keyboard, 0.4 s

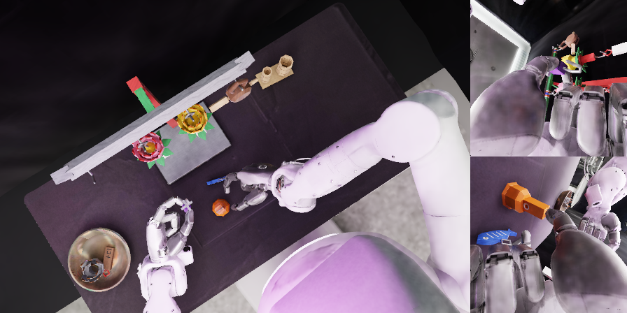R -3 957 -44, -51 63 -58, 35 -47 -81, 42, tips -55 -68 198, -51 -119 198, -27 -77 97, -7 -80 91, 11 -88 81. L -113 805 -59, 74 -19 65, -64 13 76, 12, tips -45 84 190, -45 105 190, -27 77 97, -6 80 92, 12 87 83. Camera 1045, 0 100 8, 100 0 0

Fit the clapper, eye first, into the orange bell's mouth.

R> a2 f5 s1 i6 q4 j5 z2 L> x12
